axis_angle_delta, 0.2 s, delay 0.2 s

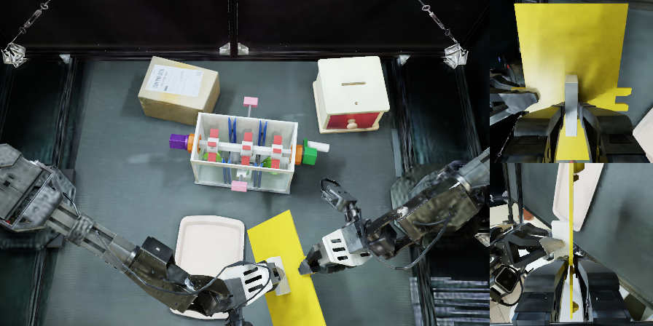R -167 -140 191, -19 68 -71, 19 -68 -71, 4. L -175 -88 168, 19 -69 -70, -17 68 -71, 14. Camera -308 -24 1066, 37 0 -93, 0 -100 0

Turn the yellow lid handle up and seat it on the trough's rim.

right position: 0.0 0.1 0.0; rotation: 0.01 0.15 -0.99 0.4; gripper: 2.4
left position: 0.0 0.0 0.0; rotation: 0.66 -0.13 0.74 0.1; gripper: 0.0
